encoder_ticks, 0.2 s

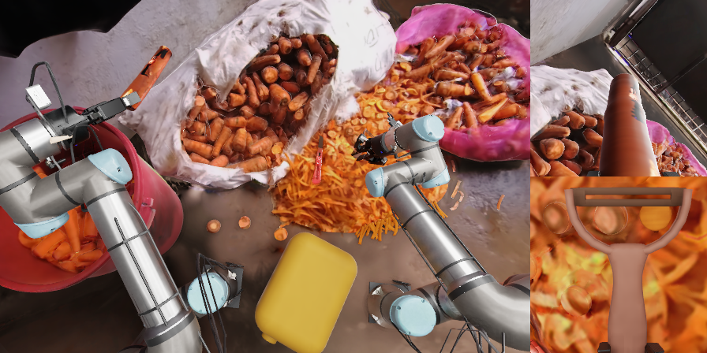R joints -67 -97 -110 -53 110 -122, 516 -144 183, 2 37 -93, -54 -78 -33, 24. L joints 123 -101 90 -114 -153 -178, 434 481 621, 71 -60 -37, -21 -68 70, 42. Camera 128 146 1226, 25 3 -97, 10 -99 -1
1289,946,793,1449,3294,659,24,3452,894,3073,750,310,27,42

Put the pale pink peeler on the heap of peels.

1254,969,735,1404,3268,620,0,3452,894,3073,750,310,27,2
